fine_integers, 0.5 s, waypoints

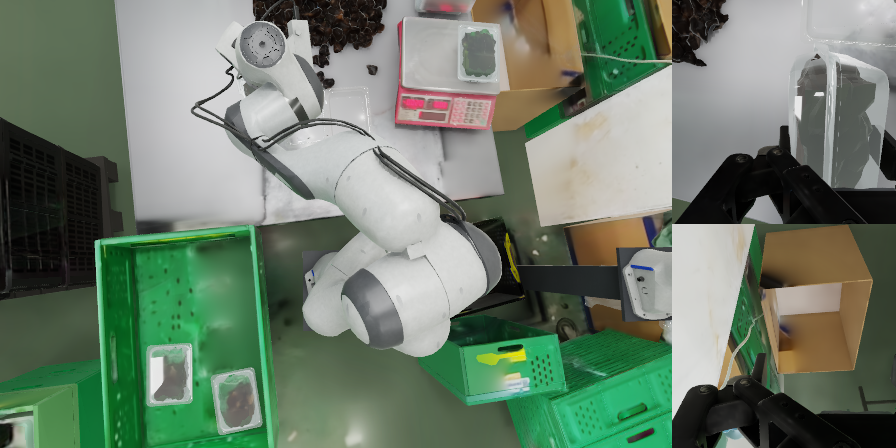R 346 -446 395, 46 0 -89, 1 100 1, 88. L 468 703 280, 29 9 -95, -95 -13 -30, 59. Camera 37 617 1165, 10 -9 -99, -1 -100 9
34567,-44591,39519,123,26590,72,8754,46800,70349,27968,-21726,18809,-2392,5947

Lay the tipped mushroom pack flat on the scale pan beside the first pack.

34568,-44592,39517,124,26590,72,8760,55894,54020,29398,-21510,16863,-3341,2060
